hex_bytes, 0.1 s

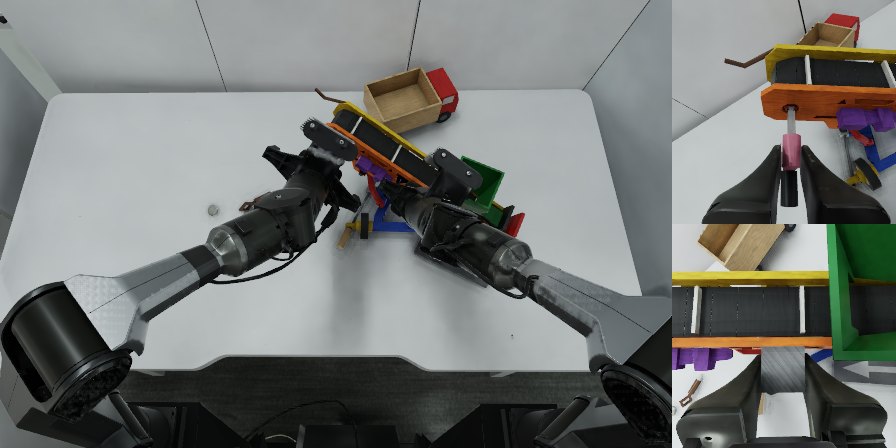R 114 705 348, -6 80 59, 83 37 -41, 30. L -33 651 389, 14 66 74, 85 31 -43, 16. Camera 847, -2 92 40, 100 2 0

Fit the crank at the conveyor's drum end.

800800800800800800FFF8097FE807801803808FFF
